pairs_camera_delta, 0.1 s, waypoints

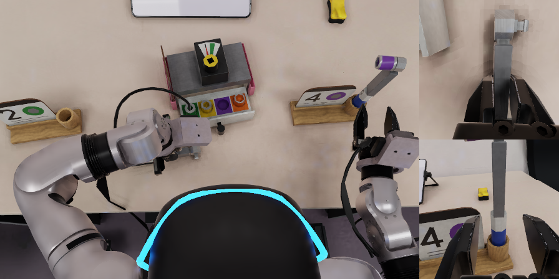R 302 -52 593, 15 -93 32, 99 15 -4, 40. L -75 28 675, 15 28 95, 15 94 -30, 14. Camera 671, 0 -30 -95

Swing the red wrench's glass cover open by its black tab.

R: position x=-8 y=-2 z=+2 rotation rx=+0.5 ry=+3.8 rz=-2.5 grip=-21 | L: position x=+0 y=-1 z=-7 rotation rx=-0.5 ry=-0.2 rz=-0.2 grip=-14
